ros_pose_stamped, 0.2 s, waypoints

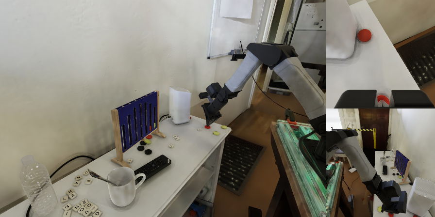R 382 -319 19, 42 -40 -81, -72 -70 -3, 0. Camera 318 567 504, 32 -85 -41, -94 -35 0
pose: {position: {x: 0.3822, y: -0.3192, z: 0.0192}, orientation: {x: 0.875, y: -0.373, z: 0.288, w: 0.108}}
gripper: {position: 0.0000}

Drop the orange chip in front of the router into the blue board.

pose: {position: {x: 0.3591, y: -0.3211, z: 0.0155}, orientation: {x: 0.873, y: -0.423, z: 0.218, w: 0.103}}
